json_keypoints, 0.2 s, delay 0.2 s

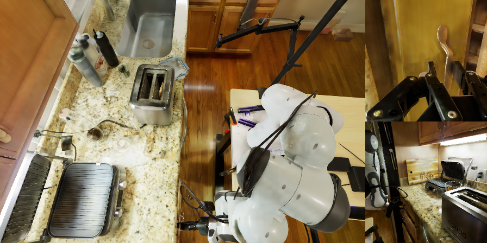R 388 431 -115, 88 10 -46, -46 0 -89, 30. Camera 380 305 859, 3 -40 -91, -100 -8 0
{"arm": {"points": [281.9, 418.2, -60.5, 399.4, 430.6, -93.0, 376.4, 430.5, -137.6]}}

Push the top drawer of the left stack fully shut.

{"arm": {"points": [295.8, 418.9, -72.9, 414.1, 431.5, -102.4, 392.3, 430.6, -147.7]}}
